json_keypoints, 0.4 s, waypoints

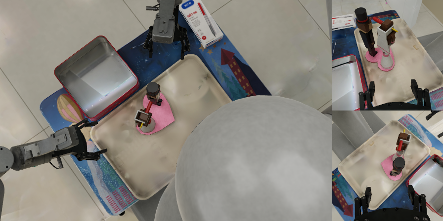R 348 -103 273, -48 40 -78, 63 77 0, 69. L 293 162 172, -23 -79 -57, -96 28 0, 70. Camera 107 74 1241, 13 -9 -99, -59 -81 0
{"right": {"points": [406.3, -150.7, 366.4, 320.2, -137.4, 272.6, 376.8, -68.2, 273.0]}, "left": {"points": [319.8, 256.6, 240.6, 249.5, 174.5, 171.8, 335.6, 149.9, 171.5]}}

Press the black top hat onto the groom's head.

{"right": {"points": [410.5, -162.9, 368.0, 323.1, -146.2, 275.8, 382.4, -78.0, 276.2]}, "left": {"points": [320.0, 256.9, 240.9, 249.6, 174.9, 172.1, 336.0, 150.2, 171.9]}}
